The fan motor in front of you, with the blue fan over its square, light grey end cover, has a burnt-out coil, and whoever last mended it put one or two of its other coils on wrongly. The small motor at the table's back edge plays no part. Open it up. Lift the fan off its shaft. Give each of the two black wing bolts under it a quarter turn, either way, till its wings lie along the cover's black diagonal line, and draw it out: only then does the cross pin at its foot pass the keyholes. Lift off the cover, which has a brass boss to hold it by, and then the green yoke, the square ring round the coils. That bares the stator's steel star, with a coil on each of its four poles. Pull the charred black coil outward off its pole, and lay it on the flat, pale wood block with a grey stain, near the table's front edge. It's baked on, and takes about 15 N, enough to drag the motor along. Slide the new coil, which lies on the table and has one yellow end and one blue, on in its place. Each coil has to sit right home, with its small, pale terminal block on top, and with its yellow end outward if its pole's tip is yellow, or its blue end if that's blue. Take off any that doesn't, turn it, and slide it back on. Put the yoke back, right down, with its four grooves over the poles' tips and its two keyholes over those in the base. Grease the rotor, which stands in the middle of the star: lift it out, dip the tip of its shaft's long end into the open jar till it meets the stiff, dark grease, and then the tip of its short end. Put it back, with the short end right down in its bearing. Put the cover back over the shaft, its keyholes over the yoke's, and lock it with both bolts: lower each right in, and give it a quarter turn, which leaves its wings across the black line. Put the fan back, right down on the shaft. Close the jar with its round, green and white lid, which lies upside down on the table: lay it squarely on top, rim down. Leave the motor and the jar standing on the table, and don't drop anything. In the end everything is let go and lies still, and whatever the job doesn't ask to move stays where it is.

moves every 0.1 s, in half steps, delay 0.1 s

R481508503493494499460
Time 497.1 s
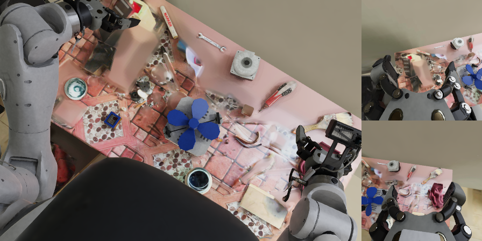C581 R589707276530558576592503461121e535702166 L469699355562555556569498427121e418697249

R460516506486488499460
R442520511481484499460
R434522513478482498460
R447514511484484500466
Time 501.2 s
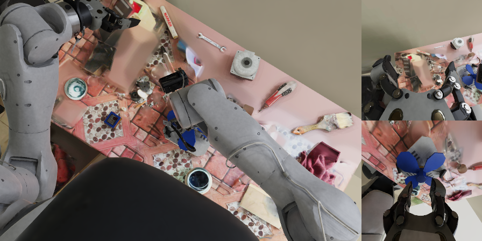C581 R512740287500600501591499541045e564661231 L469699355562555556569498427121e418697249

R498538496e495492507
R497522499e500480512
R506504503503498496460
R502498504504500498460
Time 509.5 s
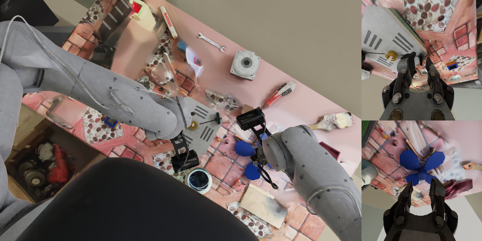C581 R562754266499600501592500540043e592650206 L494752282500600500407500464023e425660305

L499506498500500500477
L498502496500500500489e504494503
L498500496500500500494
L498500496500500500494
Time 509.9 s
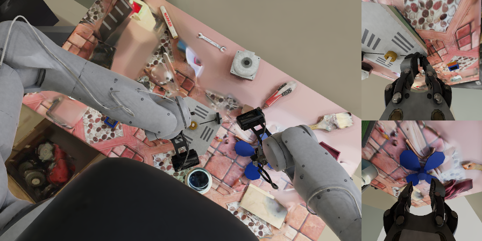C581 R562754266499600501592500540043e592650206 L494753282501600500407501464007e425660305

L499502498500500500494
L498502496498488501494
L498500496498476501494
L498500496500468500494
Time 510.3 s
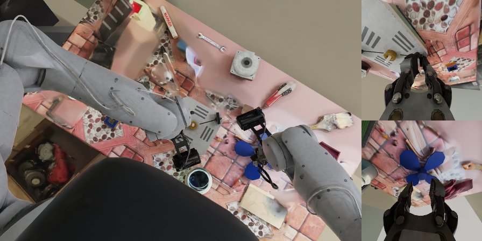C581 R562754266499600501592500540043e592650206 L494753282500600500410500456007e425660305

L498502496500464500494
L500502496498464501494
L500500496497464499494
L498502496499464498494
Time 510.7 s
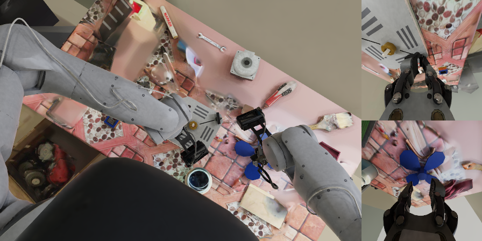C581 R562754266499600501592500540043e592650206 L494753282500600500426500433007e424662304

L498502496500464500494
L500500496498462501494e500500500
L498502496498462501494e501498502
L499502498500466500494
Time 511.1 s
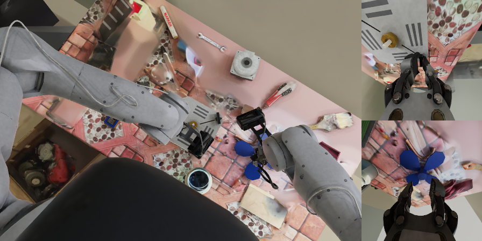C581 R562754266499600501592500540043e592650206 L494753282500600500448500414007e423663303

L501500497500464500494
L500500496499464498494
L500502496499464498494
L501502497499464498494e498498501
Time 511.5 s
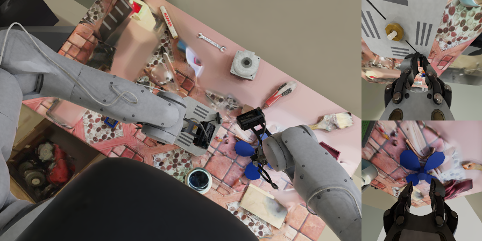C581 R562754266499600501592500540043e592650206 L494753282500600501474501404007e423664303

L501502497497464499494e502496504
L501500497500464500494
L502500499500464500494
L501502497499464498494
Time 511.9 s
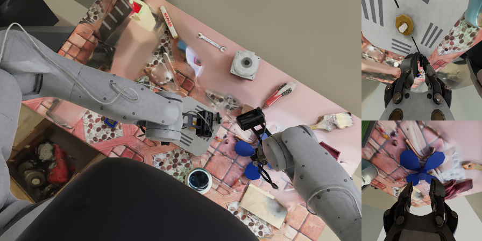C581 R562754266499600501592500540043e592650206 L494753282499600501501501400007e422665302

L501502497499462498494
L501500497499468498494e500498500
L501500497499472498494e502494504
L500488500500486500494
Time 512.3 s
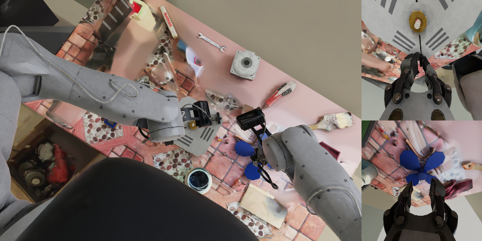C581 R562754266499600501592500540043e592650206 L494753282500600500527500404007e421665302

L502474499
L502460499
L502452499
L503450501e503462521
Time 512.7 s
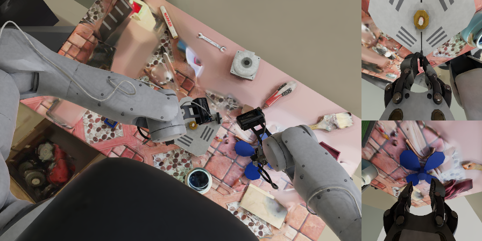C581 R562754266499600501592500540043e592650206 L494746281499600500528500404007e421662304

L503450501e505456522
L502456504
L501462502
L500478500
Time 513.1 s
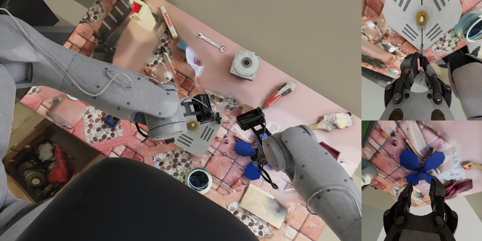C581 R562754266499600501592500540043e592650206 L494738282499600500528500404007e422656307

L502492499e503486505
Le503488505
hold
hold
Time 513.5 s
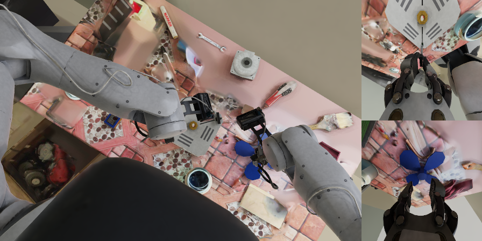C581 R562754266499600501592500540043e592650206 L494737282500600500528500404007e420654308

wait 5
L486500499505498488494
L472500495509498475494
L452502487509498470494
L446502484510496467494
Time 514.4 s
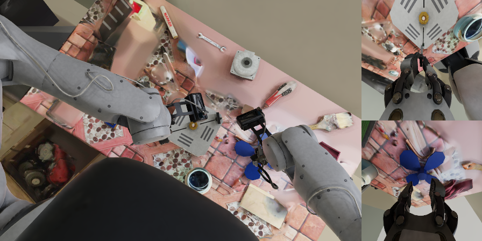C581 R562754266499600501592500540043e592650206 L491736282516598506529501404007e409653305

L443502483511496466494
L442504482511496466494
L443508483510496467494
L445514482510498467494
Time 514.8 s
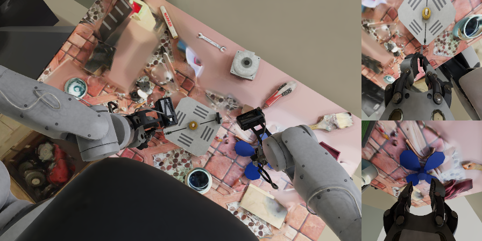C581 R562754266499600501592500540043e592650206 L482735280543589517532502405007e388649297

L451526486510498467494
L456538486508496468494
L460550490510496469494
L463554491510496469494
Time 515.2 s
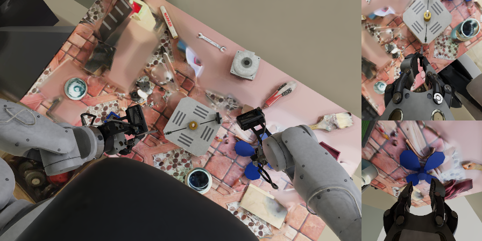C581 R562754266499600501592500540043e592650206 L476740279565572525535502406007e377647289

L466556489510496469494
L468556488510496469494
L468556488510498467494e505560468
L469556490511498466494e508568461
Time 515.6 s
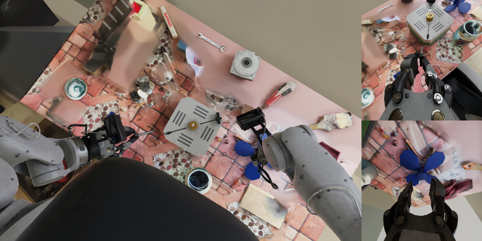C581 R562754266499600501592500540043e592650206 L471748277581549532537500407007e378656284

L471562493511496474494
L477566492507498480494
L488556495504500491494
L493550499
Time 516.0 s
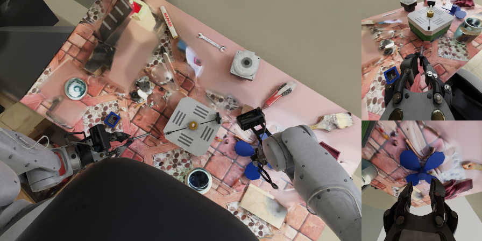C581 R562754266499600501592500540043e592650206 L467760276587534536538500408007e381668278

R486490512500502500479 L498524501500500500518
R471480523500504500479 L497510499498500501518
R455470538500504500486 L499502498498500501514
R449466544500504500500
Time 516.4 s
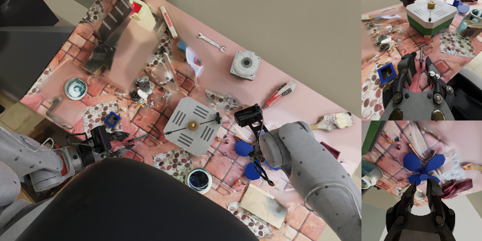C581 R558751269499600500593501537023e590650209 L467763276587534536538499408023e383671277

R448468547502504499500
R445480546502506499500 L497494499
R442490548502506499500 L497486499
R441494546500504500500 L498484501
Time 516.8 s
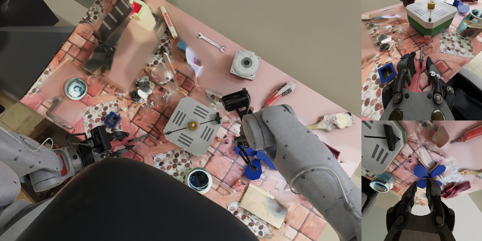C581 R548746279500600501595500533023e584650217 L467761276587534536538499408023e382670277

R441498542500504500500 L500474500
R448500538e462518535 L500468500
R456502531500502500500 L500468500
R463502525501504502500 L500474500
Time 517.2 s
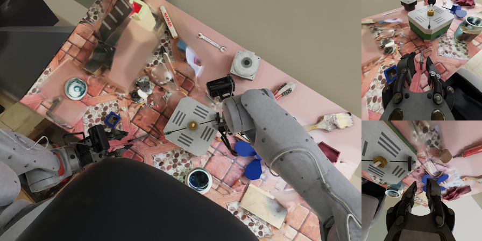C581 R538746286501600501595499530023e578652225 L467756277587534536538499408023e380666278

R469502519 L500480500
R482502510 L499490498e490494494
R484502509500502500500 L500492500e492496493
R485502510 L499492498
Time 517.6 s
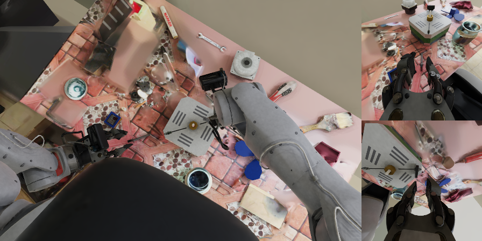C581 R535746289500600501596499528023e574653228 L467753277587534536538499408023e378664279

R482500510 L499492498
R484500509 L499494498
R485502510500502500500e484492516 L499492498
R485502510e484492516 L499492498
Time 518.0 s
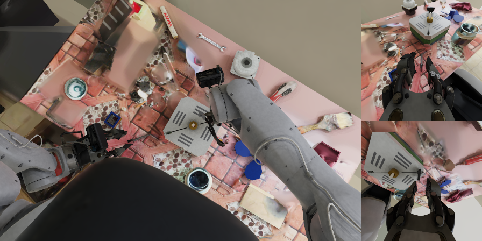C581 R531746291499600501596501527023e572653229 L467751276587534536538499408023e377663279

R491500509 L500494500
R496500505
hold
hold
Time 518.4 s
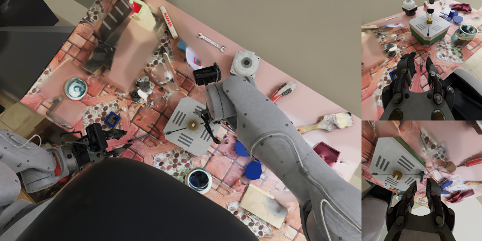C581 R530746292500600501596500527023e570653231 L467750276587534536538499408023e377662279

hold
R500508500499510498500
R500514500499518498500
R497526499500518500500
R496530500501514502500
R495532498499508503500
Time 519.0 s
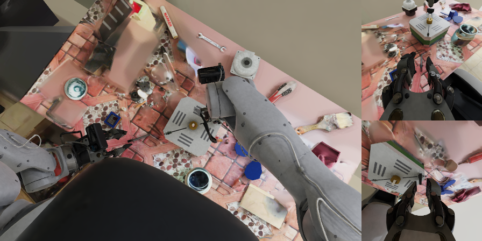C581 R531750292501600501599499515023e569655231 L467750276587534536538499408023e377662279

R495530498
R495518498500500500477
R496506497500500500477
R497502499500500500489
